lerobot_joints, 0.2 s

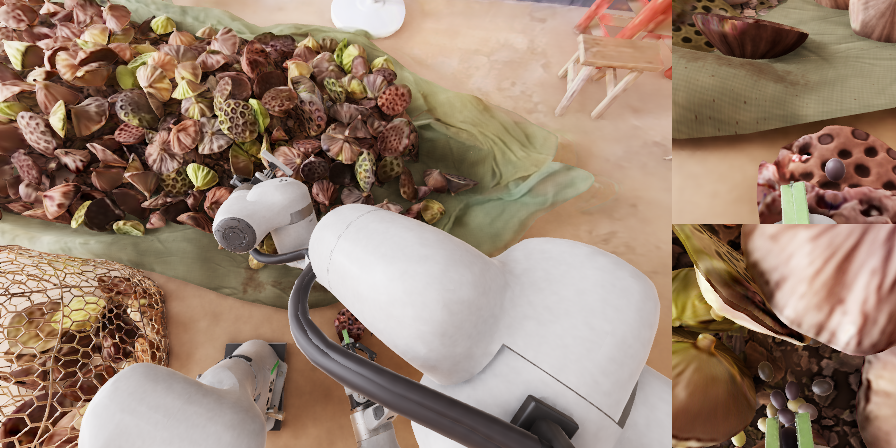R joints 66 38 -16 -97 -57 159 139, 504 300 152, 66 17 -73, -33 -80 -49, 10. L joints -21 -76 -122 -151 -34 121 -108, 86 48 48, 88 27 -39, 30 -95 0, 0. Camera 172 76 779, 32 0 -95, 0 -100 0
{"right_j1.pos": 66.1, "right_j2.pos": 37.6, "right_j3.pos": -15.7, "right_j4.pos": -97.3, "right_j5.pos": -57.0, "right_j6.pos": 158.6, "right_j7.pos": 138.8, "right_grip.pos": 12, "left_j1.pos": -20.6, "left_j2.pos": -76.4, "left_j3.pos": -122.1, "left_j4.pos": -150.6, "left_j5.pos": -33.8, "left_j6.pos": 120.7, "left_j7.pos": -108.1, "left_grip.pos": 0}

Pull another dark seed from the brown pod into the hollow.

{"right_j1.pos": 64.4, "right_j2.pos": 42.7, "right_j3.pos": -15.1, "right_j4.pos": -91.1, "right_j5.pos": -55.2, "right_j6.pos": 158.0, "right_j7.pos": 136.9, "right_grip.pos": 0, "left_j1.pos": -19.9, "left_j2.pos": -76.0, "left_j3.pos": -123.0, "left_j4.pos": -150.0, "left_j5.pos": -34.9, "left_j6.pos": 121.1, "left_j7.pos": -108.4, "left_grip.pos": 0}
